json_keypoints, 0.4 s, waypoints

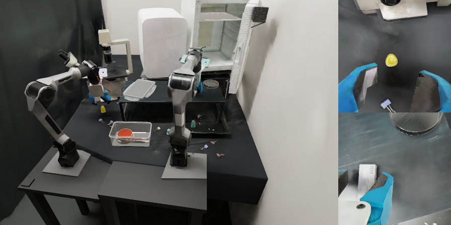R 366 -353 174, 48 -13 -87, -27 -96 -1, 53. L 345 195 90, 49 8 -87, 23 -97 4, 52. Camera -714 -240 786, 81 2 -58, 3 -100 1
{"right": {"points": [308.0, -337.6, 277.9, 375.5, -317.8, 174.0, 355.7, -388.3, 173.5]}, "left": {"points": [286.2, 185.7, 193.9, 353.0, 159.8, 91.0, 336.7, 230.2, 88.1]}}

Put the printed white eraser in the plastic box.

{"right": {"points": [308.8, -337.8, 272.8, 376.1, -319.5, 169.0, 357.1, -387.3, 168.6]}, "left": {"points": [286.2, 185.7, 193.8, 353.0, 160.2, 91.0, 336.7, 229.9, 88.1]}}
